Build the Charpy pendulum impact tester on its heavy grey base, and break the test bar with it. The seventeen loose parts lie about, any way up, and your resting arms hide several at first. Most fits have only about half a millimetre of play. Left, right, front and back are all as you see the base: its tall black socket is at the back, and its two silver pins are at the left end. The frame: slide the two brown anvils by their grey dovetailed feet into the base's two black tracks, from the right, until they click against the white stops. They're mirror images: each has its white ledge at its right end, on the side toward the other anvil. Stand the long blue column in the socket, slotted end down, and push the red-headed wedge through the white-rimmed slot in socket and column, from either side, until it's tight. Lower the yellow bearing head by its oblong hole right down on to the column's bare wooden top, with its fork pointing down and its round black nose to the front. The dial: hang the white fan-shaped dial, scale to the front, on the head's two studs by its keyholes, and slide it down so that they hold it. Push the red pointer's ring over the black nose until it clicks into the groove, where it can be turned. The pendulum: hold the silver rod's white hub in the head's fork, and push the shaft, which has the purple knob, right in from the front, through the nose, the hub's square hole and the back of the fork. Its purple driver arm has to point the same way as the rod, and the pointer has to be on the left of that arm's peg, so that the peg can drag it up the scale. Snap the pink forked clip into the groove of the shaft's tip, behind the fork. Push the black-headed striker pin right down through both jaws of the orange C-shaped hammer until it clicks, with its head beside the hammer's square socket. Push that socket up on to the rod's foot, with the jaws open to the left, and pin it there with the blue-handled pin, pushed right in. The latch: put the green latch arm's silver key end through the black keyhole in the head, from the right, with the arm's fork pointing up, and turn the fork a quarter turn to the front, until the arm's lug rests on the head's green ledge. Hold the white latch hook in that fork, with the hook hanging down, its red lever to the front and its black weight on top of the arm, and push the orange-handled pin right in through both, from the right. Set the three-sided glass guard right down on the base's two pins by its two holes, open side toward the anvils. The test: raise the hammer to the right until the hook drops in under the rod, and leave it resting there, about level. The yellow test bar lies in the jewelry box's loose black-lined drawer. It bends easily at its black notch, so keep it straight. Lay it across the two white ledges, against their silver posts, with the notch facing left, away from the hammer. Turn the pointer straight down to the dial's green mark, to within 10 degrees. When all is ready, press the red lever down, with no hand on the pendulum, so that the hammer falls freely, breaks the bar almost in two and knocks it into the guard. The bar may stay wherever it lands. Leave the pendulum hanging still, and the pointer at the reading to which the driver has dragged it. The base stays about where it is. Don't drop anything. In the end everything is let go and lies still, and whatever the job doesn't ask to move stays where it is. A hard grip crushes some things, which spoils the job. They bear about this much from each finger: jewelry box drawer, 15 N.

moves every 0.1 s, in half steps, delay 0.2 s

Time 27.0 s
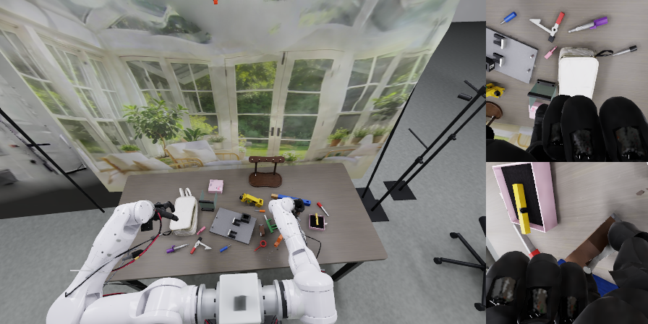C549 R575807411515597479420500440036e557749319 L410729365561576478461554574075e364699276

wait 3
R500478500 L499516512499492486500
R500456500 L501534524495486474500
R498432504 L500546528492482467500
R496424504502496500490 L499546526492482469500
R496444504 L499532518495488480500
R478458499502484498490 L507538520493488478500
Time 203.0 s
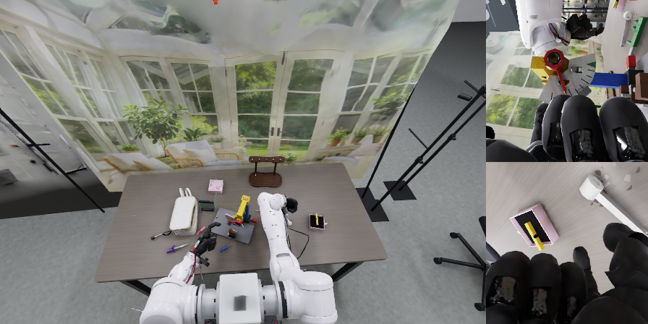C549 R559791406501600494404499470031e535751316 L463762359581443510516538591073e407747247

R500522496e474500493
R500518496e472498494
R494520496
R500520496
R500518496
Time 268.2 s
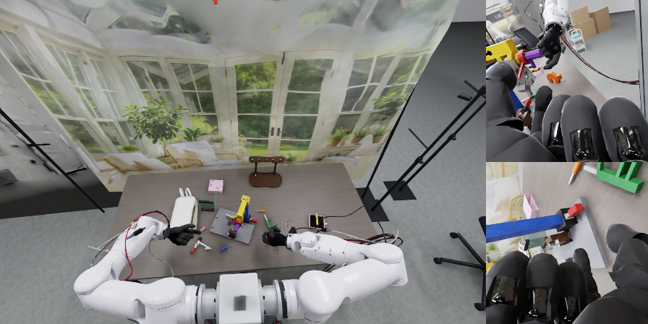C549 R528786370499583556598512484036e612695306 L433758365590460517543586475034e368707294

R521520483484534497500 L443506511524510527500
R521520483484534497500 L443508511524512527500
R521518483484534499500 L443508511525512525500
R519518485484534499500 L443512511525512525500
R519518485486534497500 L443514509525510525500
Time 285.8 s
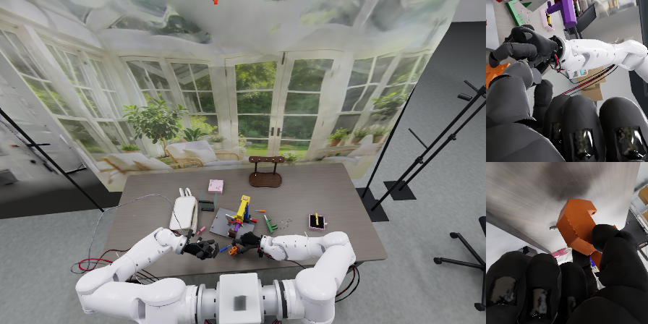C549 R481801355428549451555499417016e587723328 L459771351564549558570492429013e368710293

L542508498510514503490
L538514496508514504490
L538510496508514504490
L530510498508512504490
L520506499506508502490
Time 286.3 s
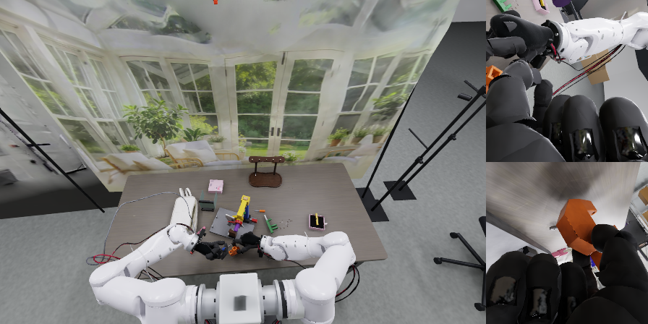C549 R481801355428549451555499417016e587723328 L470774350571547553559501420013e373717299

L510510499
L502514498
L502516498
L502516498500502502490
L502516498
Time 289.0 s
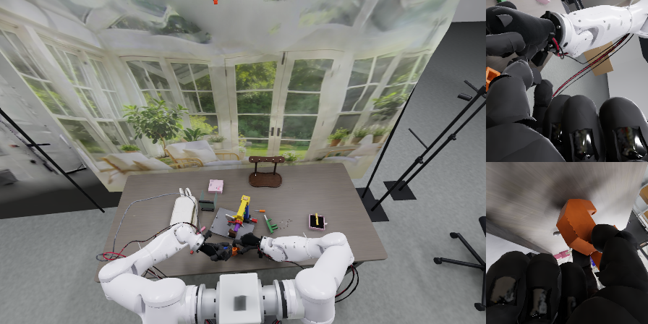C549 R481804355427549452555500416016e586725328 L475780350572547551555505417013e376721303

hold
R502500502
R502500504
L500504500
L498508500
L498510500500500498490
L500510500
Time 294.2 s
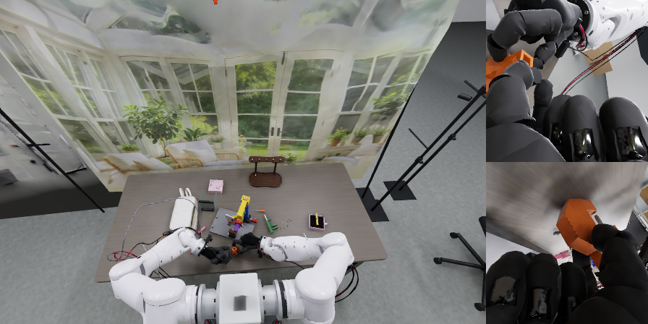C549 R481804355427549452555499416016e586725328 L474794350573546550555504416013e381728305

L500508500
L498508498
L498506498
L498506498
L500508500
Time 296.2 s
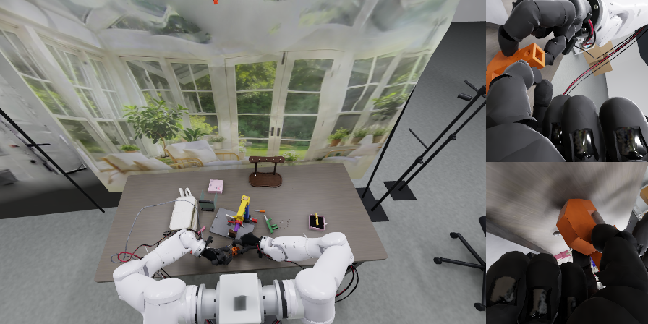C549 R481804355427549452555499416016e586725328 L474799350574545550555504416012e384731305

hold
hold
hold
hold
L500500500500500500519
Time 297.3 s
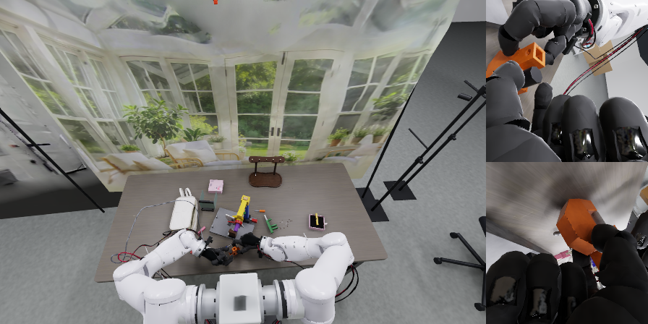C549 R481804355427549452555499416016e586725328 L474799350574545550555504416025e383731304

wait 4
L488492491
L475486483
L469484482
L475484485
L481486489
L488490493
L492492494
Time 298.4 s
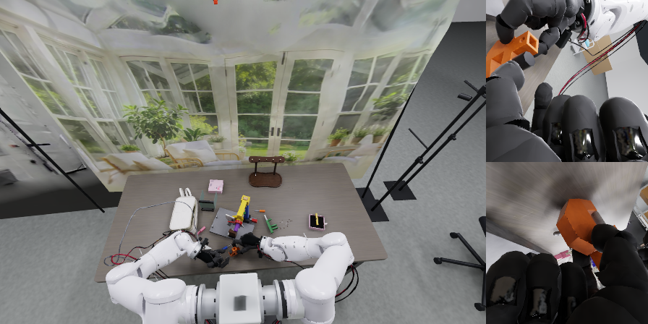C549 R481804355427549452555499416016e586725328 L469796347574545550554504416025e380728301

L490492493
L488492493
L488490493
L488490493
L490492495
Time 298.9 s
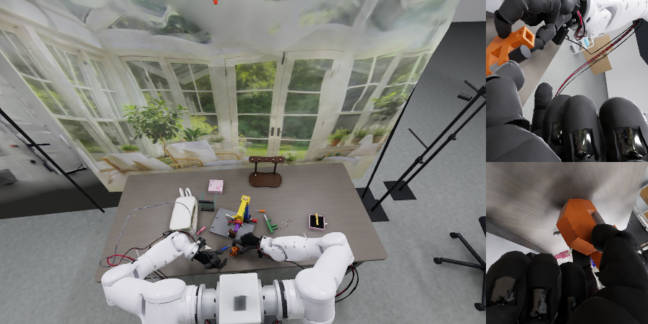C549 R481804355427549452555499416016e586725328 L466795345574545550554504416025e377725299

L494496498
hold
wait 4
R502480498
R502458498
R524458503
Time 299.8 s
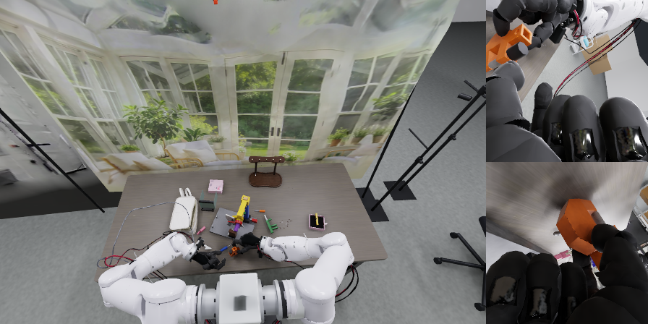C549 R481804355427549452555499416016e586725328 L465793344574545550555504416025e376724298

R542470506
R546484507
R538492504
R530496502
R526498503
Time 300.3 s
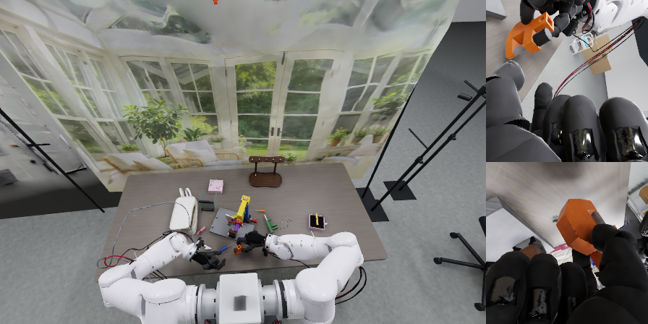C549 R488797355427549452555499416016e593719326 L465793344574545550555504416025e376724298

R522498503
R518498503
R516500503
R516498503
R518498503
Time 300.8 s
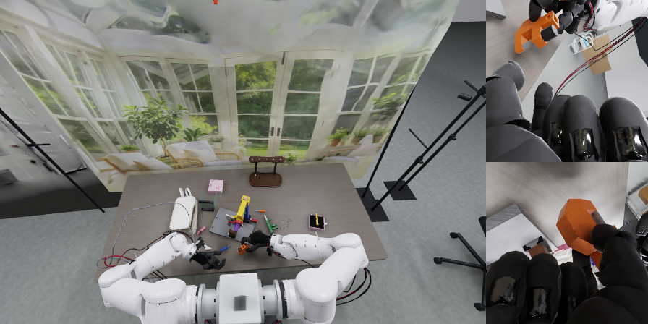C549 R493796355427549452555499416016e595717324 L465793344574545550555504416025e376724298

R514498503
R506500502
hold
hold
hold
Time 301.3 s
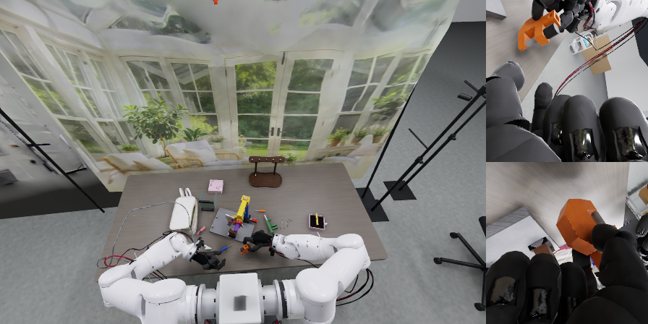C549 R496796356427549452555499416016e597716323 L465793344574545550555504416025e376723298

hold
L498498502e498496500
L486492507498494502500e490484499
L469486516498486504500e480464499
L451480525496478504500e472446494
L434472532494472504500e469434488
L416468537494462506500e465424478
L401462543494452506500e464418464
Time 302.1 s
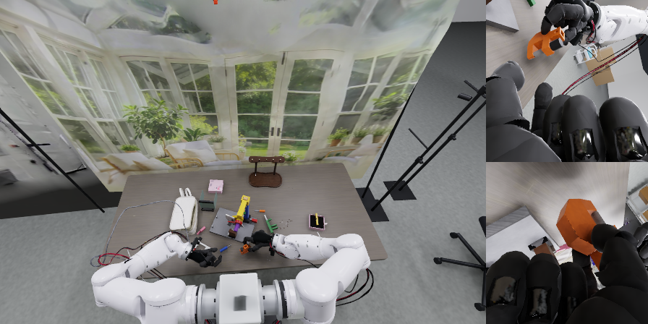C549 R496796356427549452555499416016e597716323 L458789348567547557564502423025e372716297

L387458544494444504500e469418448
L377456543494436500500e476424437
L368456539496430496500e482434423
L366458529496426492500e489448413
L369462519497424486500e497460410
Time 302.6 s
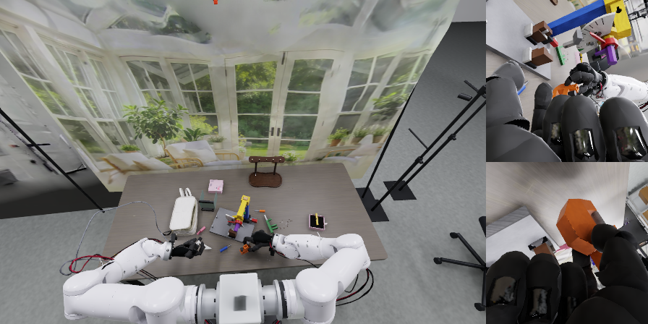C549 R496796356427549452555499416016e597716323 L431779360533551580593499463025e365698285

L378470505497426484500e505476410
L392478496499430482500e511494410
L410482491501438480500e514506421
L431492488499450480500e513510439
L451498487499462484500e512510457
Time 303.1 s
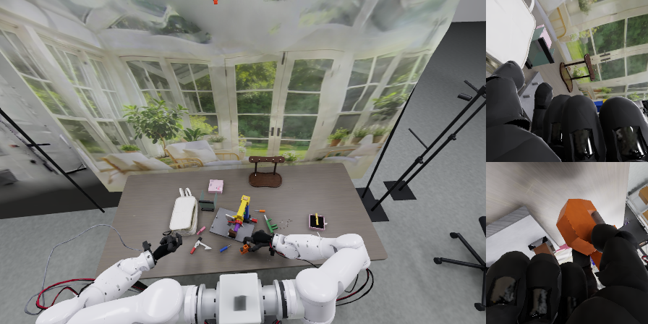C549 R496796356427549452555499416016e597716323 L400770363485552584595485526025e365690265

L472500490501478490500e507508474
L490502495500492496500e503504488
hold
hold
hold
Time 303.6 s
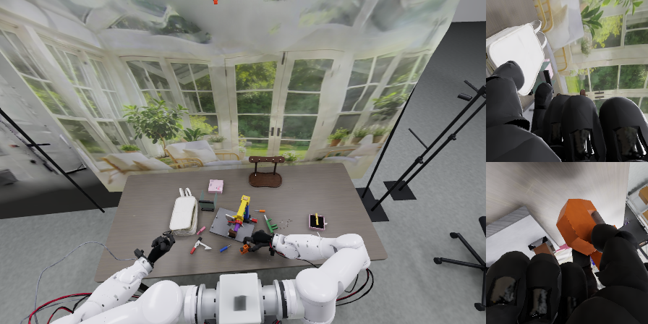C549 R496796356427549452555499416016e597716323 L392769361471554579585476547025e367692256

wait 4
L494500498500496498500e502502494
L482502493498486494500e507506482
L467504486499470486500e512512467
L457508478499456476500e521524451
L456518465500446468500e529536440
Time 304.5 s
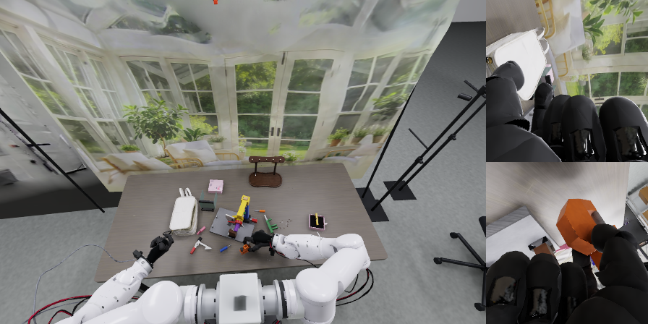C549 R496796356427549452555499416016e597716323 L389770360467555576580474554025e368693253

L462532458498438460500e540550434
L483548453497432448500e550566435
L515564455496432438500e559582441
L554578461494436430500e569594452
L598582475494442424500e576604466
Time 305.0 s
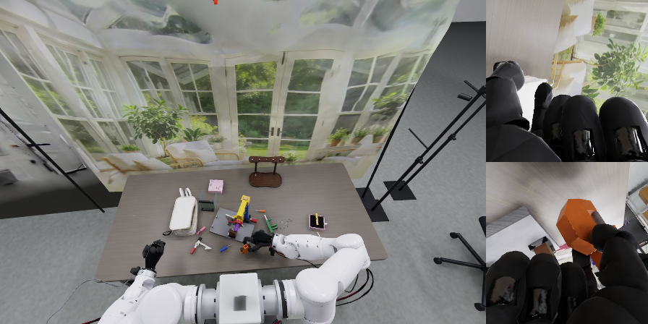C549 R496796356427549452555499416016e597716323 L378777352453569555537459583025e375702240

L643576494493450417500e581608483
L681560514493462415500e584608501
L707536530493474417500e583602515
L716508540492484421500e579590526
L706482542496494430500e570576532
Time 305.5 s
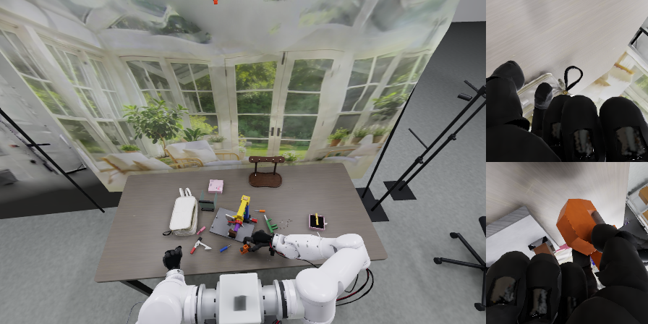C549 R496796356427549452555499416016e597716323 L409798346494595529461471587025e396729233

L680466538499500442500e558560533
L639464528498504458500e544544529
L585472519499504476500e529526520
L533484510501502490500e512512509
L508494502
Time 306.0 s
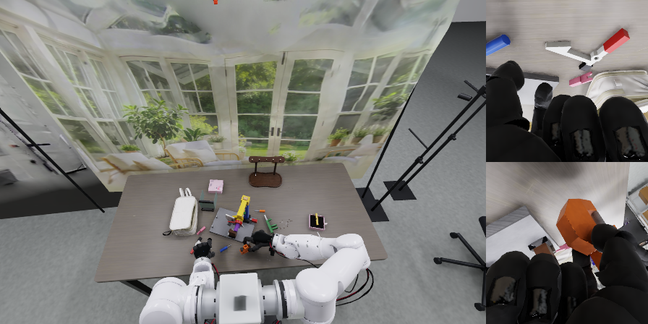C549 R496796356427549452555499416016e597716323 L451794353540588525450499587025e410744239

hold
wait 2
L506512504500498500508
L512524509500500500508
L514528509500500500505
L508516504
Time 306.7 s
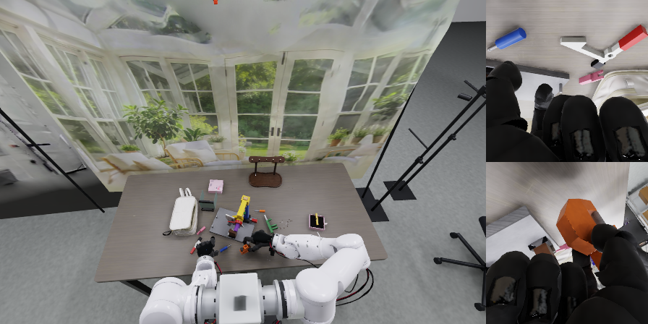C549 R496796356427549452555499416016e597716323 L454795354543587525450500587030e412746241

L508514502
L506514504
L506516504
L506514504
L508512504
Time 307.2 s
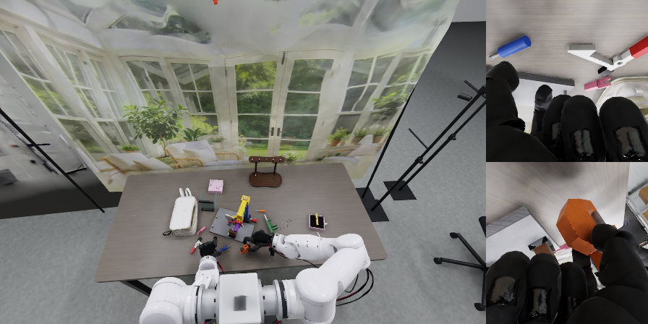C549 R496796356427549452555499416016e597716323 L457799356543587525450500587032e415748242

L508512504
L506510504
L502506502
hold
hold
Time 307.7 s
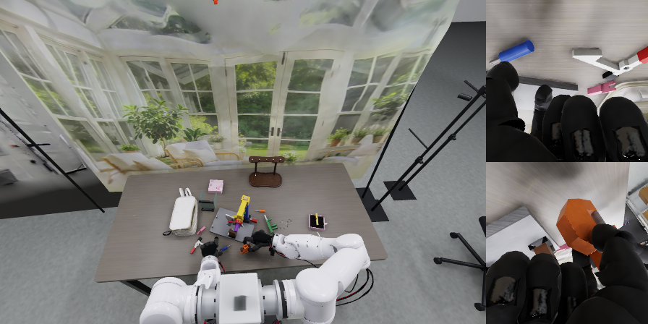C549 R496796356427549452555499416016e597716323 L458802356543587525450500587032e416749243

hold
L502506500
L504510502
L506514502
L506514502
L506512502
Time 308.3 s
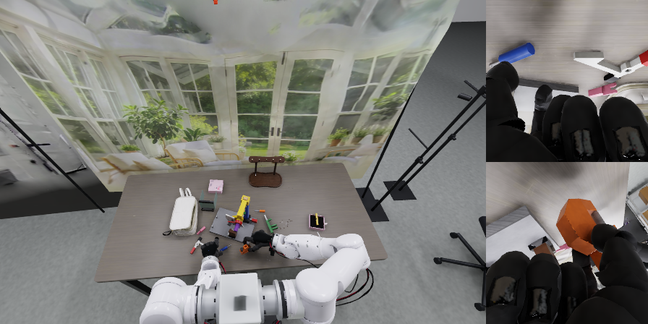C549 R496796356427549452555499416016e597716323 L458803357543587525450500587032e417750244

L506510502
L506512502
L506514502
L506514502500502498500
L504510502
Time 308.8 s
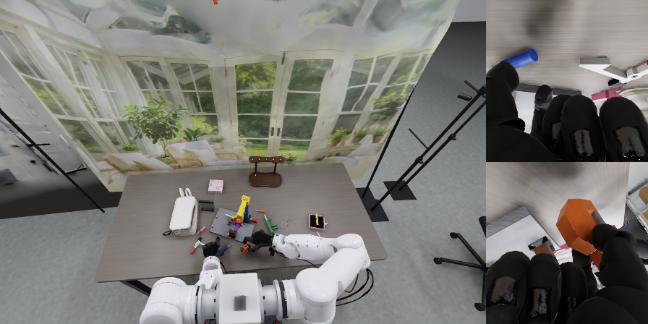C549 R496796356427549452555499416016e597716323 L460806357543587525450500587032e418750245

L502512502
L502512504
L502514502
L502510502
L504510502
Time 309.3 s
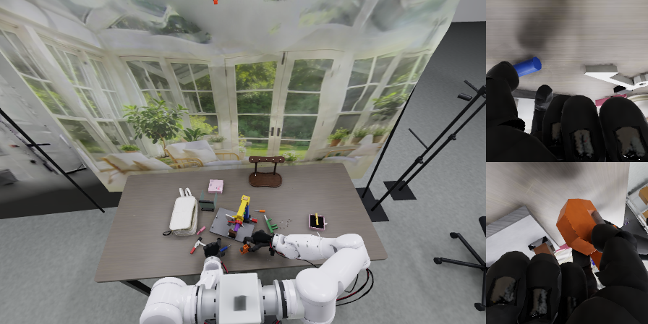C549 R496796356427549452555499416016e597716323 L461809358544587524451500587032e419751246

L506512502
L506514502
L504510500
L502506500500500500488
L502506500500500500488
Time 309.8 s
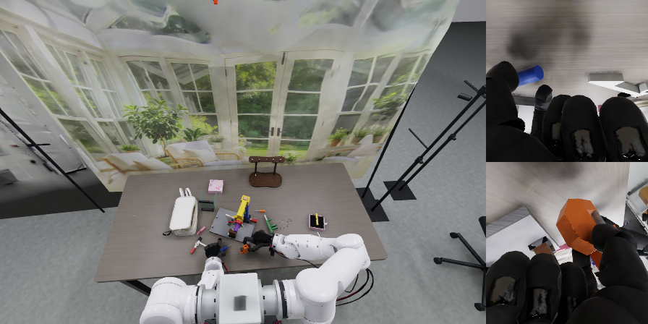C549 R496796356427549452555499416016e597716323 L461812358544587525451500587032e421752246

L502506502500500500495
L504506502
L502504500
hold
hold
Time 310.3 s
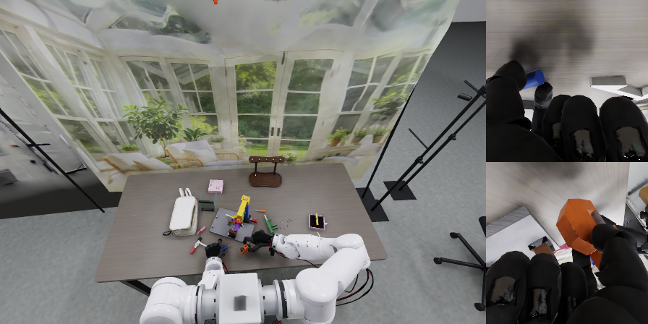C549 R496796356427549452555499416016e597716323 L462813359543587525451500587022e421752247

hold
L500500500500500500478
L500500500500500500478
L496502500500500502491
L496502500500500502492
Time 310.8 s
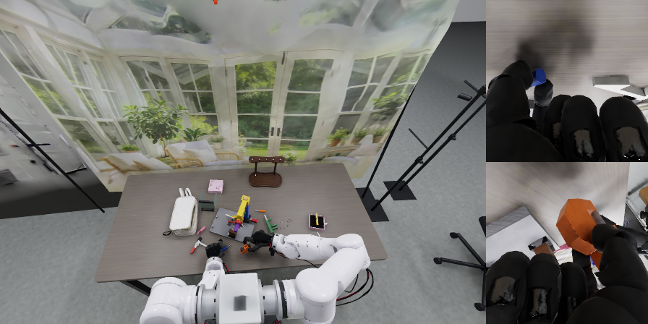C549 R496796356427549452555499416016e597716323 L462813359544586525451500587012e421752247

L496502500500500500492
hold
hold
hold
hold
hold
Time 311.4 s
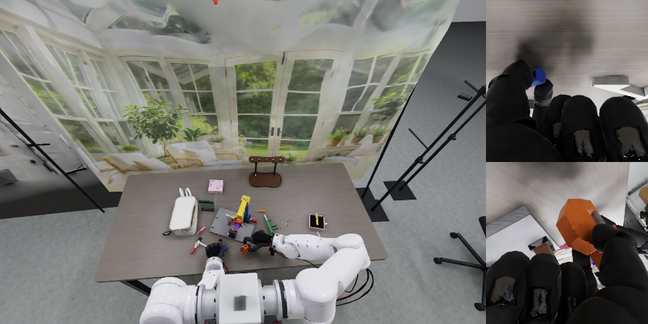C549 R496796356427549452555499416016e597716323 L462813359544586525451500587012e421752247

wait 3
R521478487 L498480500
R542456472 L498458500
R554444467 L510442505512508503492
R554442467 L522444507522518503492
R550444469 L530460504526522503492
R550448469 L528472504528522504492
R533464480 L520486501518516503492
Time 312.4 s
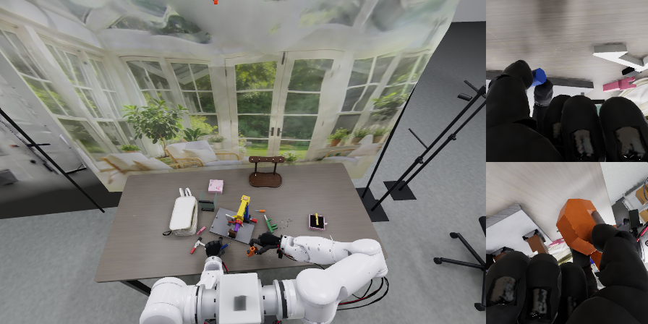C549 R504787350428549451555499417016e606708315 L463805359544586528455493589012e418751246

R533464480 L518488501518516503492
R540456474 L526480505524522503492
R533466480 L520488503518516503492
R535464482 L518486503518516503492
R540456474500502502490 L524480505524520503492
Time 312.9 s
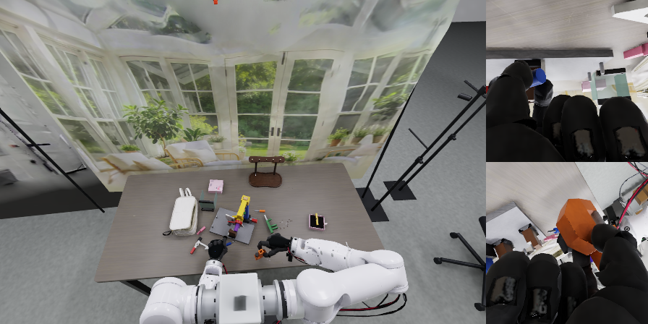C549 R515776342427549452555499417016e613699300 L468799361546580538472472592012e413749246

R533466484 L520486505518516503492
R535466484502506500490 L520488503518516503492
R543456480502506500490 L526480505526520503492
R537464486500506500490 L520486505520516503492
R539464490502510500490 L520486505518516503492
